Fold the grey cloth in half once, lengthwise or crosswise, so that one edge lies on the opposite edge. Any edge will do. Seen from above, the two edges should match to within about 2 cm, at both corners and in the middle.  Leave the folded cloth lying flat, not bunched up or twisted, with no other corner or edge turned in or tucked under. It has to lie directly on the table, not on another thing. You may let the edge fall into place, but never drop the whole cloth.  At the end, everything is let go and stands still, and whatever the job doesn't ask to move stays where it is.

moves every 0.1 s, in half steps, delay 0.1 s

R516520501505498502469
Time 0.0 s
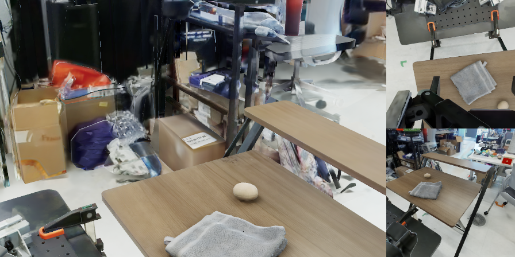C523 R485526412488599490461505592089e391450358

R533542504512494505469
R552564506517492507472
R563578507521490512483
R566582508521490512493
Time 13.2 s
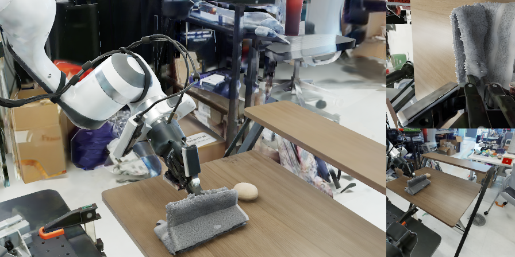C523 R505630460545560434464580548010e404516442

R498542523
R498540523
R497540521
R497540521
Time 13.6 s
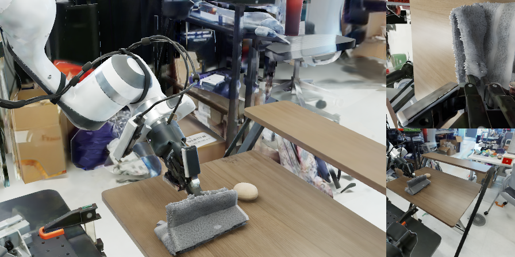C523 R505631460545560434464580548010e404516442

R497540521
R497540521
R494538528503502496525
R488538535501502497525
R478526551507502501524
R470510561511502504515
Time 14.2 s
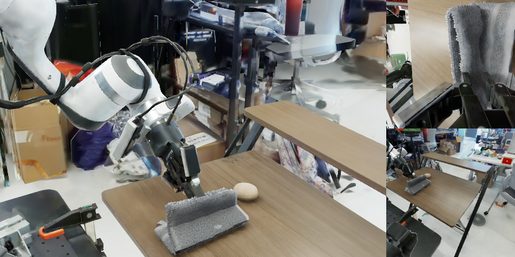C523 R504632462545561435464579549030e404516442

R464470567520504510505
R458436569531504518500
R459398562540504527535
R459372549545504533535
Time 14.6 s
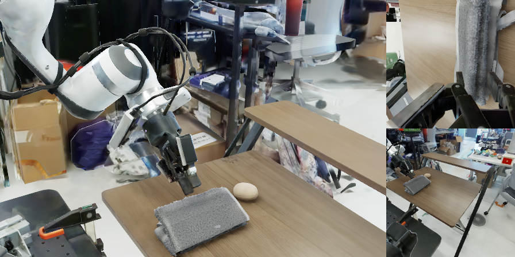C523 R502626470543569442461572557038e405509440

R464400527535504530532
R469440513522502523522
R470482508512500514512
R472512511506498508500
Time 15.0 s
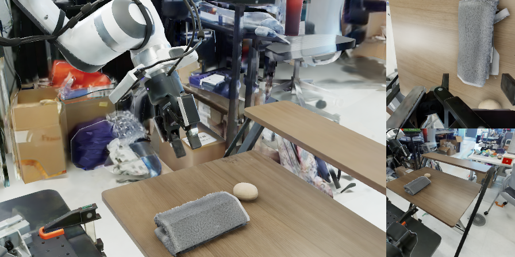C523 R500610472534581451456559567071e406493434

R478524515503498505500
R484522517
R493512517
R502504513
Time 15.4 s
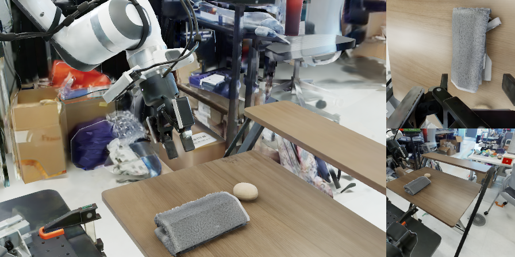C523 R496614473532582452453558567070e407491433

R509498509
R511496508
R508496507
R504498505
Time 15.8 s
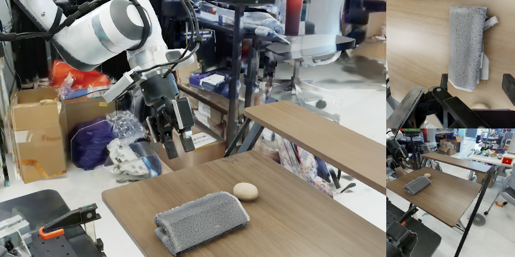C523 R497613474532582453453557568070e408491433

hold
hold
R498502496
R498500496
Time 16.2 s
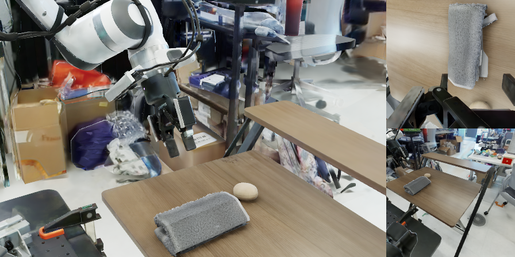C523 R497614474532583453453557568070e408492433

R498498496
R498496496
R499496498
R499496498
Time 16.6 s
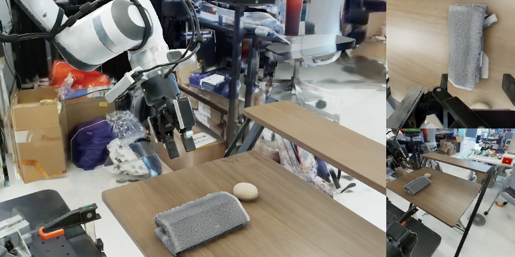C523 R497614474532582453453557568070e408492433

hold
hold
hold
hold
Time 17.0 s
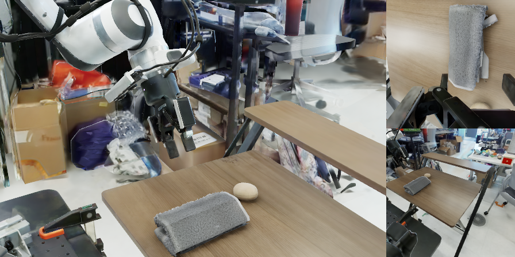C523 R497614474532582452454557568070e408492433

hold
hold
hold
hold
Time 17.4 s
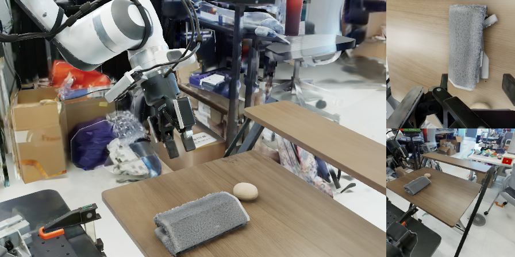C523 R497614474532582452454557568070e408492433

hold
hold
hold
hold
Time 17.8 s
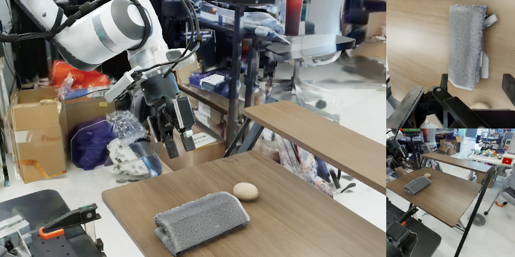C523 R497614474532582452453557567070e408492433

done
